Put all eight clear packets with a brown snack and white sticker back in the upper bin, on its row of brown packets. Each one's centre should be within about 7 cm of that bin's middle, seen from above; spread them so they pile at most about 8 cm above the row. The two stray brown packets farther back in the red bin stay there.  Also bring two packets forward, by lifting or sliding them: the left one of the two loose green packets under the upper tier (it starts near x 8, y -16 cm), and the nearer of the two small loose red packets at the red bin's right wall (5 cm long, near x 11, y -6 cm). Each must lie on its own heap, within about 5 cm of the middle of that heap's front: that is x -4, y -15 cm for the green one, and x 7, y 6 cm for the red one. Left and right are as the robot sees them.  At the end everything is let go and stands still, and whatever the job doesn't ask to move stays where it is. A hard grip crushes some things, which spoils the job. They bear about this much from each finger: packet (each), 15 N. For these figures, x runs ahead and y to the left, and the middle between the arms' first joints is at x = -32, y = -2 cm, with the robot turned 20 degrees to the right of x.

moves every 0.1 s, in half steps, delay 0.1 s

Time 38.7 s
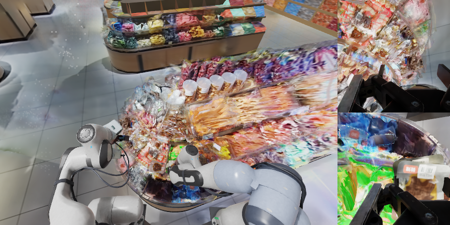C550 R511766338478597500406478475069e578625272 L427696363503589545400503501088e438650215

R504500504
R502502504
hold
hold
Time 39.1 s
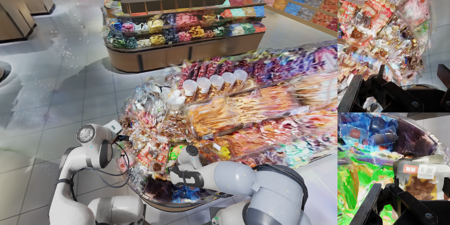C550 R511766338478598501406479475069e578625270 L427696363503589545400503501088e438650215

hold
hold
hold
hold
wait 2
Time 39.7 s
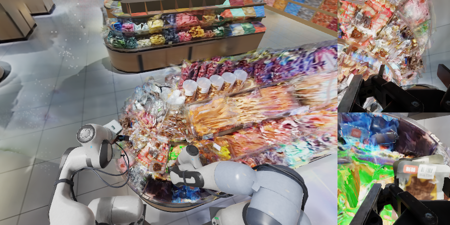C550 R512766338478598501406479474069e578625270 L427696363503589545400503501088e438650215

R496502498
R496458504502502498500
R499416508506506495500
R499374512507510493500
R503344514511512493500
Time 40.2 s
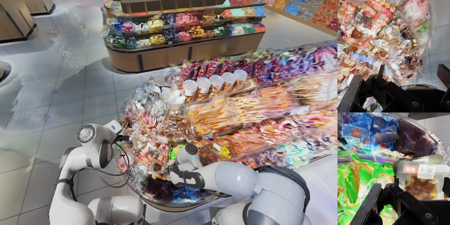C550 R511762339480598501405480476069e579625267 L427696363503589545400503501088e438650215

R509330511513512493500
R511330511515512490500
R512334515515512490500
R508340519513512493500
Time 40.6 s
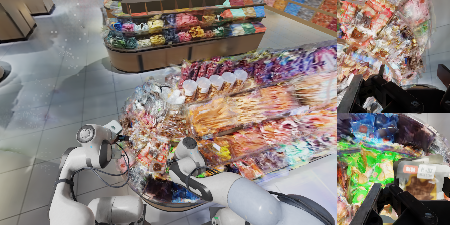C550 R511740341485599508403487481069e582627248 L427696363503589545400503501088e438650215

R500352542511514493500
R494362563511514493500
R486398582508512495500
R479430591506510495500
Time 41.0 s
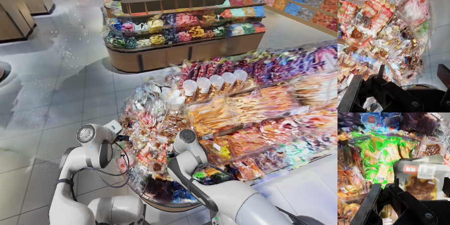C550 R512719347492598517401494488069e582630239 L427696363503589545400503501088e438650215

R473460591502508496500
R463484592500506498500
R458496597498504498500
R454500599498504500500
